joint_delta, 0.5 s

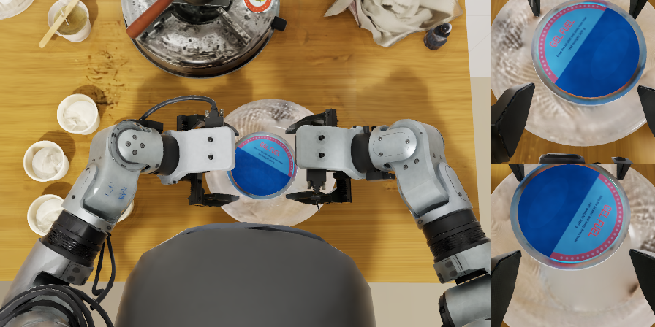R joints -30 -27 23 12 -10 5 70, 231 -46 50, -2 72 -69, 100 2 -1, 82. L joints -24 31 -23 -3 11 20 -67, 224 36 50, 3 -72 -70, -100 -4 0, 82. Camera 105 13 774, 17 1 -99, 4 -100 0

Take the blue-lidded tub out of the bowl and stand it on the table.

R480553539575465475452500 L486455459565528476543500
